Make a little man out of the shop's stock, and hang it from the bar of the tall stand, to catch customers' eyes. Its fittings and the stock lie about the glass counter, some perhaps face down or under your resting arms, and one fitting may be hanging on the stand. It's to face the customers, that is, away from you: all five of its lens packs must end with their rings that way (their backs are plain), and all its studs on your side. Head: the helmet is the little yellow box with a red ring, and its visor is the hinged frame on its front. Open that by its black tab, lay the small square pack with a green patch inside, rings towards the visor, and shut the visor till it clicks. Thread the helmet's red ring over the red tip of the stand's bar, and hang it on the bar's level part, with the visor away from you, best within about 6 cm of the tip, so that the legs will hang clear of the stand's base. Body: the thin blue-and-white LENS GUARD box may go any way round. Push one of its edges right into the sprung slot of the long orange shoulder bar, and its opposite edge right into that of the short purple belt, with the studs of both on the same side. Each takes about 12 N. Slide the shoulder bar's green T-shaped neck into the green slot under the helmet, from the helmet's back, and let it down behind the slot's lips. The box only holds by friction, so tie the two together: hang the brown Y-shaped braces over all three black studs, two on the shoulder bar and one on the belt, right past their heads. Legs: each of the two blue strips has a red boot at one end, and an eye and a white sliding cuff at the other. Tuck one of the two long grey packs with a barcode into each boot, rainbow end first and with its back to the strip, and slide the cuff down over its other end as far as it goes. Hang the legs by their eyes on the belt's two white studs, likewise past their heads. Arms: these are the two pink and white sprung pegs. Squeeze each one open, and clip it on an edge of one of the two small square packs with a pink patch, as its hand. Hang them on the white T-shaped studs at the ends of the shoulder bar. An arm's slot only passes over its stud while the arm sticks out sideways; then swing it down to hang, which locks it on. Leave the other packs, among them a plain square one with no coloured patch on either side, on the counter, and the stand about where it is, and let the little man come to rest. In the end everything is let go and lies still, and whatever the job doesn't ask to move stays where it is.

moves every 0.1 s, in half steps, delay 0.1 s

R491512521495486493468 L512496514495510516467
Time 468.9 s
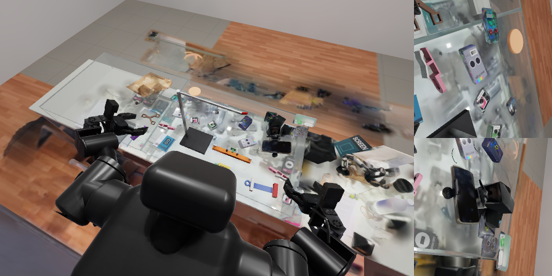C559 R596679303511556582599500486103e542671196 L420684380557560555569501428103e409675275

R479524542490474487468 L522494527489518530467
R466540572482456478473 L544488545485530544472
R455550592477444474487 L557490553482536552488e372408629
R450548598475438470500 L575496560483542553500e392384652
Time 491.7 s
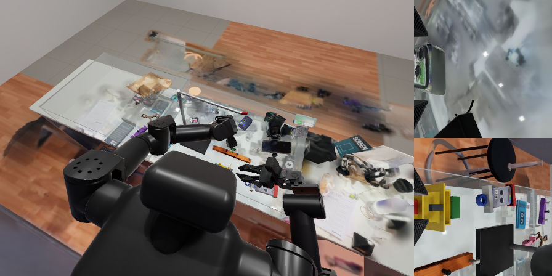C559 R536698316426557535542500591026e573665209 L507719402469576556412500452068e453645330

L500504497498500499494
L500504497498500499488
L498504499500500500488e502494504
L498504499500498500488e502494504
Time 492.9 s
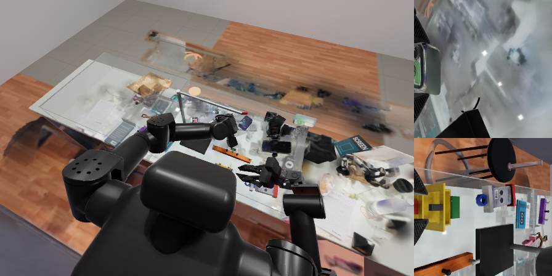C559 R536698316426557535542500591026e573665209 L508714399472577557410500456053e447642333

L505462455500556500500
L507476439500570500500
L503484431502574501500
L503484431502574501500
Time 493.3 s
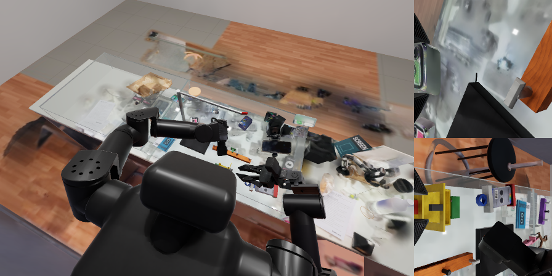C559 R536698316426557535542500591026e573665209 L512708387502577564400500503053e428638338

L502486430500574500500
L501486432500574500500
L499488430502572501500
L499486430502572501500
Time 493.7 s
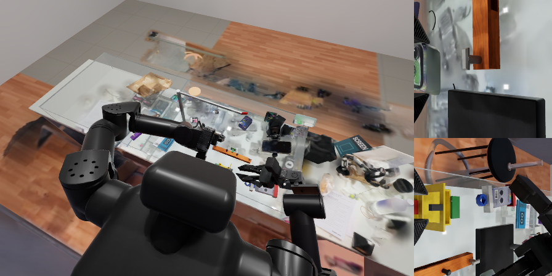C559 R536698316426557535542500591026e573665209 L515707370536577552417500556053e412630339

L499488428502574501500
L499486430503572500500e455470492
L499488428500572500500e465478493
L500486423500572500500
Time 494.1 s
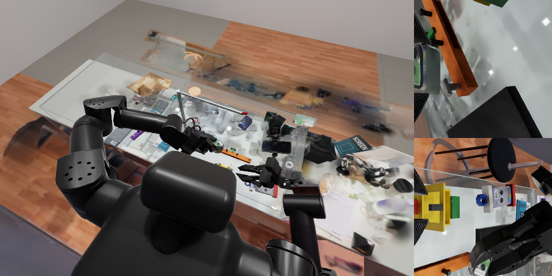C559 R536698316426557535542500591026e573665209 L516705353559577524461501592053e403623339

L498484425501572498500
L497484421501572498500
L494482421502572501500
L495480419502574501500
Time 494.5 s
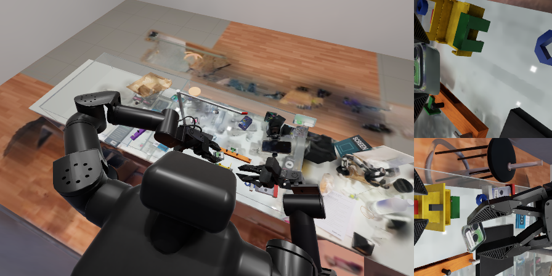C559 R536698316426557535542500591026e573665209 L516703335563577490515501599053e402619339

L510504436501554498500
L521528451501534498500e534520509
L519540467499518502500
L519540479
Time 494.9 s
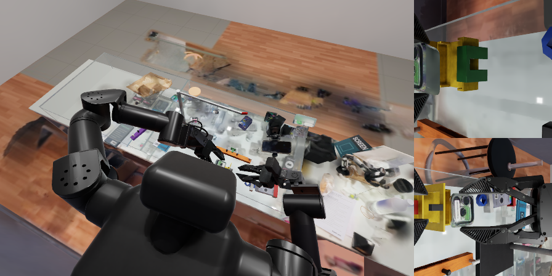C559 R536698316426557535542500591026e573665209 L519706325558577473543499590053e406618341

L510524490
L501510493
hold
hold
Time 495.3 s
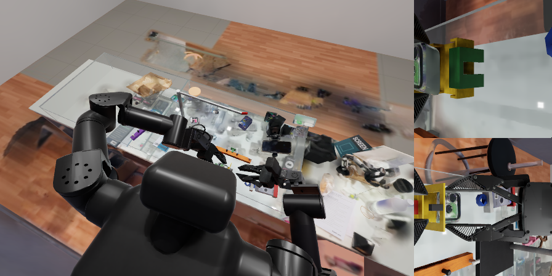C559 R536698316426557535542500591026e573665209 L520709324558577472544500590053e409621341

L502508497
L505516497
L507524495
L504528495
L501528496
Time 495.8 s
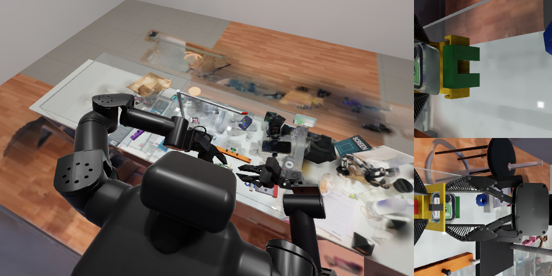C559 R536698316426557535542500591026e573665209 L521712324558576472544500590053e410623341

L500526497
L500522497
L500520497
L500512497500502500515
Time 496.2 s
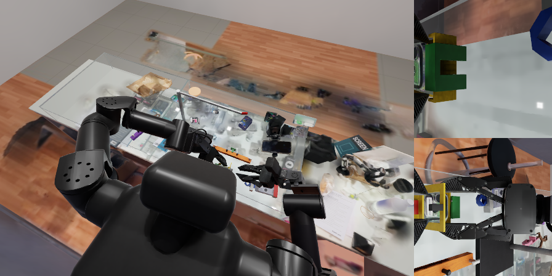C559 R536698316426557535542500591026e573665209 L522717324558577472544500590053e411625341

L498504499500502500515
L500500500500500500512
L500500500500500500505
hold
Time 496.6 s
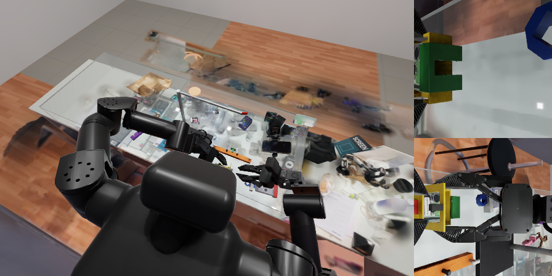C559 R536698316426557535542500591026e573665209 L522717324558576472544500590067e411625341

hold
hold
R493506502498500496526 L500496500500500500512
R488512506496500492526 L500494500500500500512
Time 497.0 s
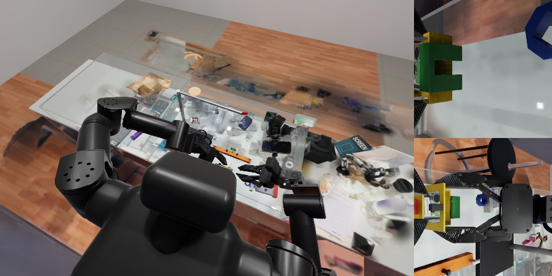C559 R536699316426558534543500590033e573665210 L521717324558577472544500590070e411625341

R476516511494500488519 L487488507502498504509
R470520515492500484507 L474486513505498509500
R472516513496498486500 L465490521507498513500
R477510510497498490500 L461496523507498513500
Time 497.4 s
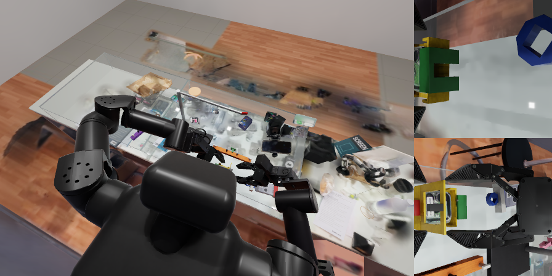C559 R532703318433567531543501590052e574665212 L517716326553581474543500590079e410623341

R488504506 L457508522509498515500
R493498505 L457518519508498516500
R499498504 L476514511504498508500
L492510504
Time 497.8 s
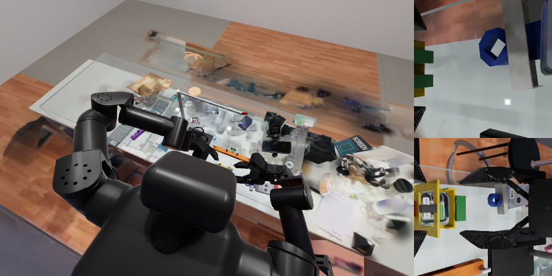C559 R530703319434569531542501591052e574665214 L509718329546587479542500591079e409620342

L498506503500500500460
L496506502500500503460
L499502502502500501460
L500500500500500500460
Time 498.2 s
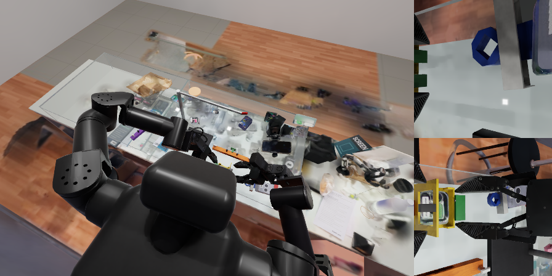C559 R530703319434569531543500590052e574665214 L509719329545587479542500591041e410620342

L500500500500500500460
L500500500500500500460
R482502506499500494500 L500500500500500500460
R465502515497500490500
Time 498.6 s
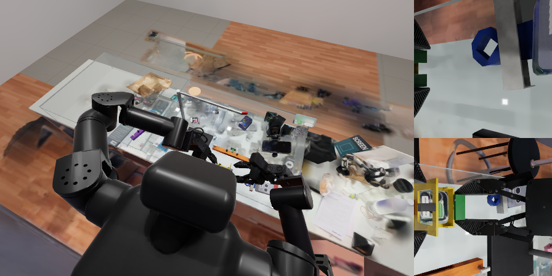C559 R530704320436570531544500590052e574666217 L509719329545587479542500591042e410620342

R448502520491496483500
R446508523487498472500
R446516523488496470500
R448526517488494470500
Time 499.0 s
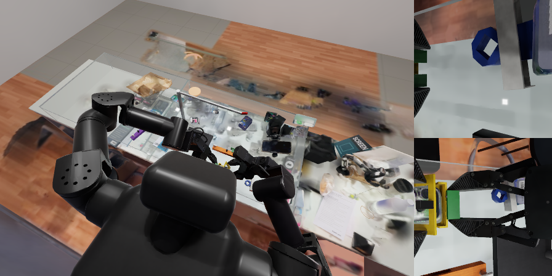C559 R521707324450583525544500590052e573666230 L509719329545587479542500591042e410620342

R464532513486496469500
R473532509485496470500
R486522504489496481500
R493510502496496492500
